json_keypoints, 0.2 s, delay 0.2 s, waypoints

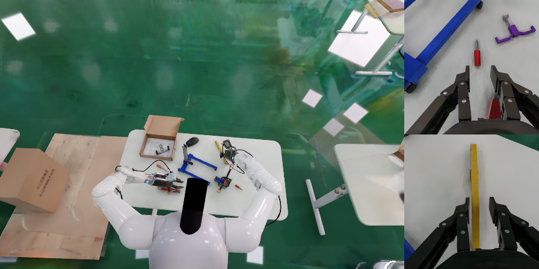R 624 -193 52, 56 22 -80, 37 -93 0, 30. L 370 97 46, 11 -73 -67, -99 -15 1, 32. Camera -116 -36 1495, 52 0 -85, 3 -100 1
{"right": {"points": [557.0, -219.7, 147.4, 615.0, -170.0, 51.6, 633.5, -216.2, 51.8]}, "left": {"points": [356.6, 184.2, 126.6, 344.1, 92.5, 45.9, 395.3, 100.6, 45.5]}}

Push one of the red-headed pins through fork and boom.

{"right": {"points": [567.0, -208.4, 131.4, 624.5, -157.5, 35.7, 643.4, -204.2, 35.6]}, "left": {"points": [355.8, 183.1, 125.8, 343.1, 91.2, 45.1, 395.7, 99.6, 44.9]}}
